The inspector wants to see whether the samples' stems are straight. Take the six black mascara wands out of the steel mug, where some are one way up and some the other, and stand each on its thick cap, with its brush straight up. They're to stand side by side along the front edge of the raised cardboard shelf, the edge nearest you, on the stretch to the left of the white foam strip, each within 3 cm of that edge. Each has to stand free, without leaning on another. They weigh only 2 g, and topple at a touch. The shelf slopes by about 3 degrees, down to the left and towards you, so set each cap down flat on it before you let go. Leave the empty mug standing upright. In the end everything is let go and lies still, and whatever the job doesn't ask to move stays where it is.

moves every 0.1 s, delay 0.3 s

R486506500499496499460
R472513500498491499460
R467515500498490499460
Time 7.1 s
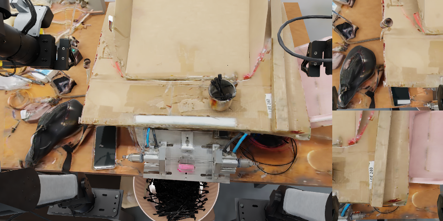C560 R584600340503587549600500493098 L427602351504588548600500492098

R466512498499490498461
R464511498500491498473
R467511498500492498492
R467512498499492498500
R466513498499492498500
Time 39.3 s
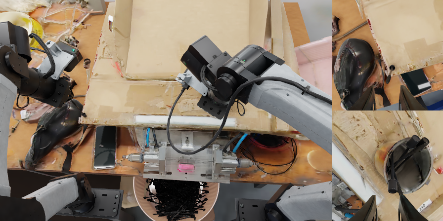C560 R528629339508590543556460573024 L427624342508591541591510460025

R501503507502501496500 L498479500507501501500
R501503507502501496500 L498481501506501501500
R501503507502501496500 L498485501505500501500
R501504507502501496500 L498487501504500500500
R501504507502501496500 L498488501504500500500
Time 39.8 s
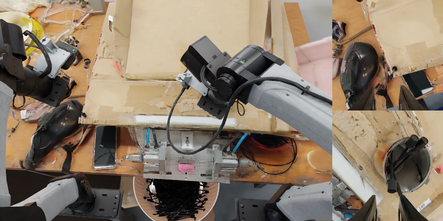C560 R528629339509590543556460572024 L427621342507589545591513461025

R501504507502501497500 L499488501504500500500
R501503507502501497500 L499488501504500500500
R501503507502501497500 L499488501503500500500
R501503507502501497500 L499489501503501500500
R501503507502501497500 L499489501503501500500
R501503507502501497500 L499489501503501500500
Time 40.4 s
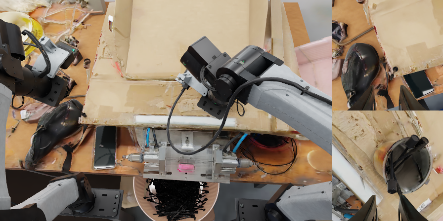C560 R528629339509590544556459572024 L427620342507589546591513461025

R501503507502501497500 L499489501503500500500
R501502507502501497500 L498489501503500500500
R502503505501501496500 L499489501503500500500
R501502504500501497500 L499489501503500500500
R501501503 L499489501503500500500
R500501503 L499489501503501500500
R500500503 L499489501503501500500
R500500503 L499491501
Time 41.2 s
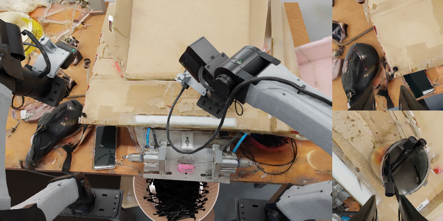C560 R528630340511589544556458571024 L427620342507589546591513461025

R500500503 L499492501
R500499503 L499492501
R500499502 L500494501
R500497502 L500496501
R500497501 L500496501
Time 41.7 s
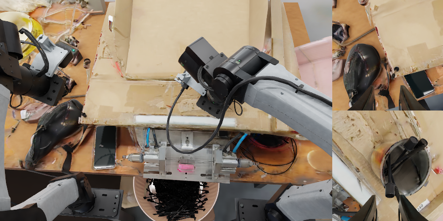C560 R528630340511589544555458572024 L427618342506588547591514461025

R500497501 L500497501
R500497501 L501497500
R500497501 L500497500
R500497501 L500498500
R500497501 L500498500
R499497501 L500498500
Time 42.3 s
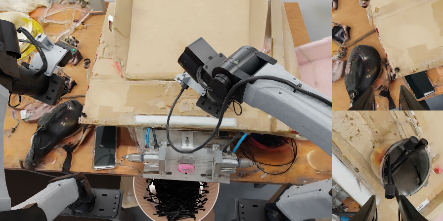C560 R528631340512589544555457571024 L427618342507588548591514461025

R499497501 L500498501
R499497501 L500498501
R499497501
R500499504500501500500
R501500507500502500500
R502504508499502499500
R503507507498502498500
R503506506498502498500
R504506506498502499500
R504506505498502499500
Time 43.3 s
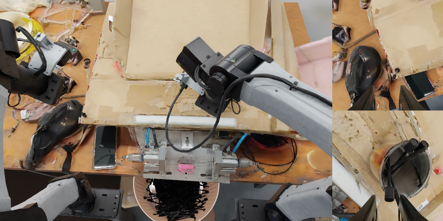C560 R528632341513589543555457572024 L427617342507587548591515461025

R504506504
R503506503498502499500
R504506502
R504505502
R504504502
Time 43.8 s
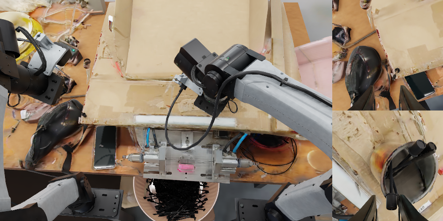C560 R528634342516590541555458572024 L427617342507587548591514461025

R504503502
R504503502
R504503502
R504503502
R504503502
R503503501
R502503500
R501503500
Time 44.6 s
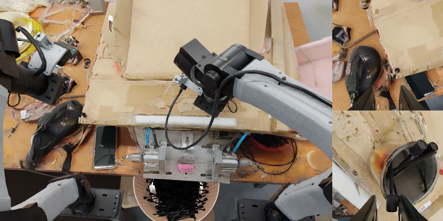C560 R529635342516590540555458572024 L427617342507587548591514461025

R500503500
R500503500
R500503499
R500502499
R500502499
R500502499
R500502499
R500502499
R500502499
R500502499499500499483
R500502499499500499483
R500502499499500499494
hold
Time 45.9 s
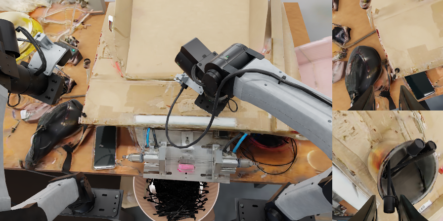C560 R529635342517590540556458572019 L427617342507587548591514461025

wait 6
R500499499501499500500
R499496498
R500494496502499500500
R500491495503499501500
R500486494505499503500
R500482491506499505500
R500476489506500507500
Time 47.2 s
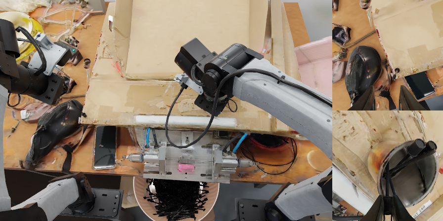C560 R529635342518590540556458571010 L427617342507587548591514461025

R501473488506500508500
R501468488506500508500
R500462488506499509500
R501448488507499508500
R502436488508498506500
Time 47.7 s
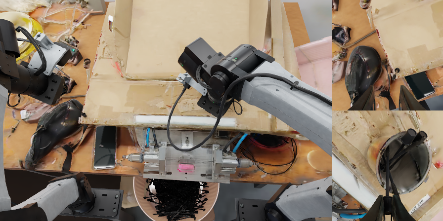C560 R531631339516589542557457570010 L427617342507587548591514461025

R499448492508498506500
R497467498508499506500
R499482499505500504500
R499486499504500504500
R498486499505499504500
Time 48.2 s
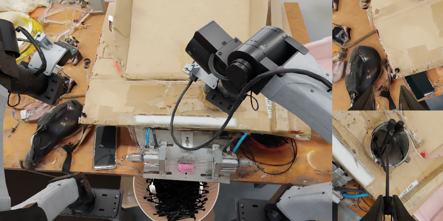C560 R533617335513589543558457570010 L427617342507587548591514461025

R498486500505499504500
R498486500505499504500
R498486500505499504500
R498486500505499504500
R498486500505499504500
R498487500505499504500
R498489500504499503500
R499494500
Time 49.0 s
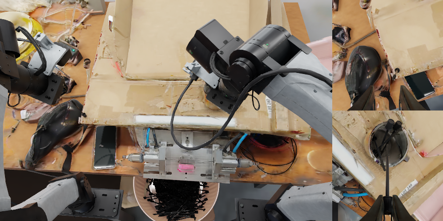C560 R533616335513589544558457569010 L427617342507587548591514461025

R499498500
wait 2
R499497506505494504500 L514495504501503495500
R499495511509489509500 L528491508502507489500
R503498510510484510500 L539487511503510484500
R506504508507481508500 L546486511503511481500
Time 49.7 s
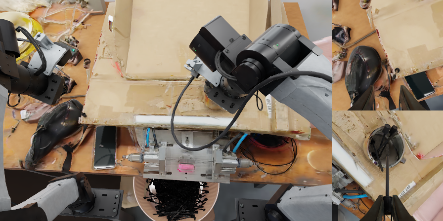C560 R532612335509587549560456568010 L427617342507587548591514461025

R502509507506478507500 L548485511502512480500
R499512506506477507500 L548484511503512479500
R496512505506476508500 L548484512503512479500
R494512505507475508500 L548483510503512479500
R493511505507474509500 L548483510502512478500
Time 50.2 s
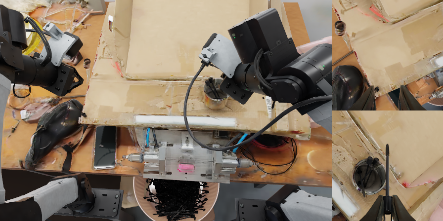C560 R532606342487574565559453565010 L438613346526584548587501451025

R492512504507474510500 L547482509502512478500
R490510503508473511500 L548482508501513478500
R488510502508473512500 L548482506501513479500
R488509501509473512500 L548482506501513479500
R488509501509473513500 L547483505500513479500
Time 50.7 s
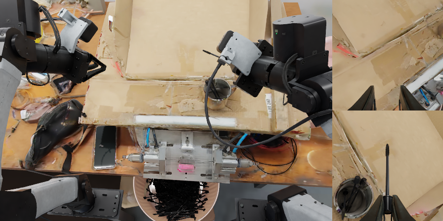C560 R534605349463558572551448568010 L454608352552572547577484439025

R489509500508473513500 L546486503498513479500
R489511501507473513500 L546489502496514479500
R490513502506473513500 L546491500495514479500
R491514501506474514500 L546496499493514480500
R493514500506474514500 L546498498492514480500
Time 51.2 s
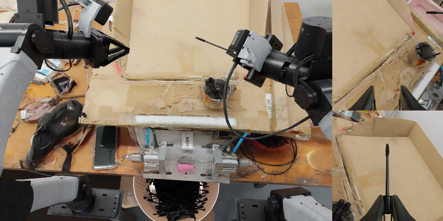C560 R533601355435532569542440568010 L472599359576550541559473424025

R495515499503475514500 L545499498491514481500
R496519496496481511500 L531505495489511487500
R497520495493483510500 L528508494488510490500
R499517498495484510500 L528507496491509491500
R501518501494486510500 L529507496492510492500
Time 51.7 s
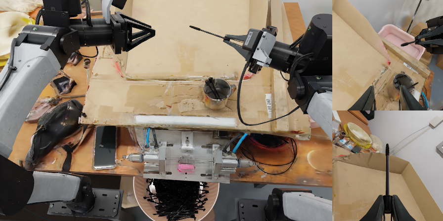C560 R531597360416508554534429562010 L487592363591528531540468414025

R502525500488489507500 L522511495490508495500
R502525498485492505500 L519513494490506497500
R504521498487496503500 L518512494493506498500
R504520499489498502500 L518511494494505499500
R505521500490499501500 L516513495494505500500
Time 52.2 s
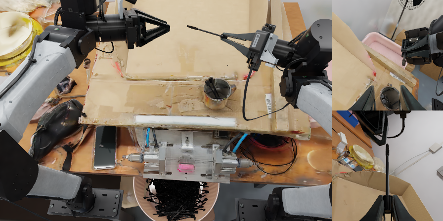C560 R529596361407494537529427561010 L497590365596517520526460412025

R505520501491499500500 L515510496495505500500
R505520501492499500500 L515507496497504499500
R505518501493499500500 L515504496498505499500
R505517501494500500500 L513502495498504499500
R505517501494500500500 L510503496498503500500
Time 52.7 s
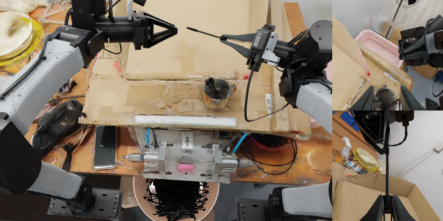C560 R529597360407494535529430566010 L501593365597517515521456413025

R505517501494500500500 L508500496
R505517501494500500500 L507499496
R505517501494500500500 L507499496
R505517501494500500500 L507500496
R503515501495499500500 L507499496
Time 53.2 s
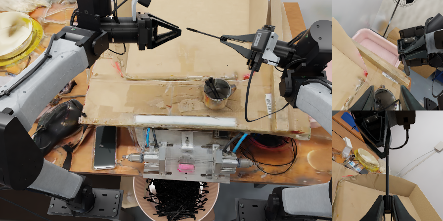C560 R529597360406494535529431566010 L503594364598517513520455413025

R502511501496499500500 L505500497
R501507500 L504500498
R500504500 L504500498
R500504500 L504500498
R500504500 L504500498
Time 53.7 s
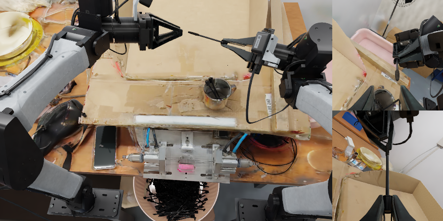C560 R530601361406496535529433569010 L504594364598517513519455413025

R500503500 L504500498
R501504500 L504500498
R500504500 L504500498
R500503500 L502499499
R500503500
R501503500
R501503500
R500503500
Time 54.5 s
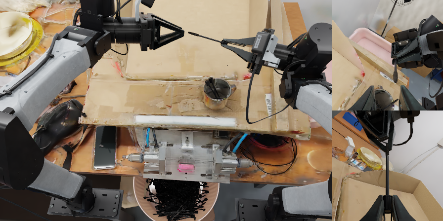C560 R530601360406496535529434569010 L505594363598517512518454413025

R500501500 L502499497
R500499500500500500500 L504499494500502500500
L506500494
L508500495500503500500
L510501497500503500500
L511501499500503500500
L510502499
L506501500
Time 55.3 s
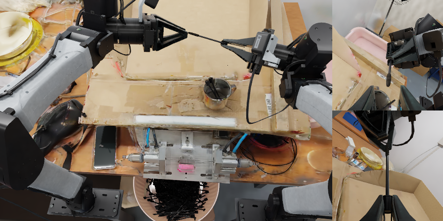C560 R530601360406496535529434570010 L507593362598517509516454413025

L506500500500502500500
L507500501
L508501500
L507502499500502500500
L505501501
